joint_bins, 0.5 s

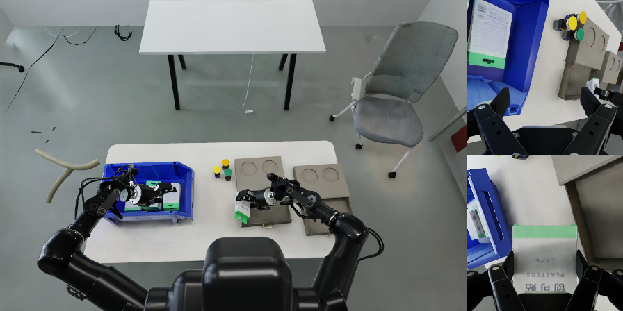R joints 67 -29 9 73 -16 32 -29, 401 -52 142, 12 64 -76, -24 -73 -64, 72. L joints -87 61 20 -78 11 -47 12, 403 253 228, 27 -58 -77, 26 -73 63, 88. Camera 1 8 1275, 49 -2 -87, -1 -100 1

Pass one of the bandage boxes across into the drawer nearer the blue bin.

152 144 95 118 113 119 120 200 123 113 127 158 177 119 127 254
